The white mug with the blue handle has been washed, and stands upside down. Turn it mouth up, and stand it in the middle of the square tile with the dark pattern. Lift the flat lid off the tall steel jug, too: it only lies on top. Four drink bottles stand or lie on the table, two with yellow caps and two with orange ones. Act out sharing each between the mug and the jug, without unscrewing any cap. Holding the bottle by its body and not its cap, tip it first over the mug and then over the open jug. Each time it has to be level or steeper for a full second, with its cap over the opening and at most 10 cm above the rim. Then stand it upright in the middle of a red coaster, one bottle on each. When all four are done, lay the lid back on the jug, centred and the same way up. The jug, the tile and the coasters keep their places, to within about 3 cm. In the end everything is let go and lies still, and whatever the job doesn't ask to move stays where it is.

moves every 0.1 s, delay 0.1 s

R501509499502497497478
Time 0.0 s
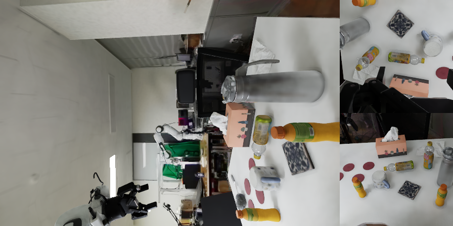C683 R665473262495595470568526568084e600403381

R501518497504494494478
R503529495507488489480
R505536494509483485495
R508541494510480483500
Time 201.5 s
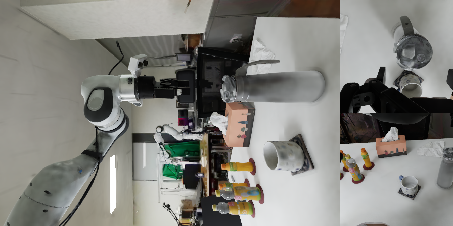C683 R619507180500600501429500571084e612420297

done
